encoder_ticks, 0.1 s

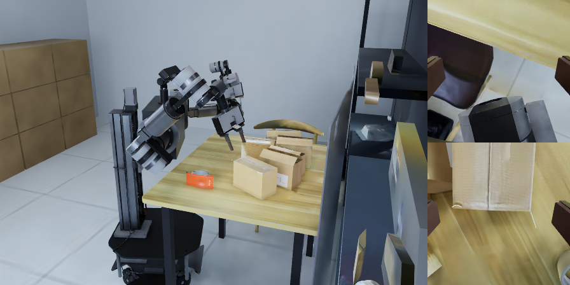R joints 44 72 -7 -101 112 89 128, 456 -244 211, 36 -4 -93, -69 -68 -24, 74. L joints 0 67 -67 -114 -110 149 -6, 444 467 188, 21 -4 -98, -98 -2 -21, 74. Torso joints 372. Base. Head -19 45. Camera 442 -1917 828, -5 94 -34, 100 6 0
2552,2871,1969,901,3318,3056,3507,74,2052,2807,1285,752,798,3738,1983,74,372,0,0,2048,1835,2555

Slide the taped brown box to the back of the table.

2576,2967,1910,906,3325,2985,3583,74,2052,2807,1285,752,798,3738,1983,74,372,0,0,2048,1836,2554
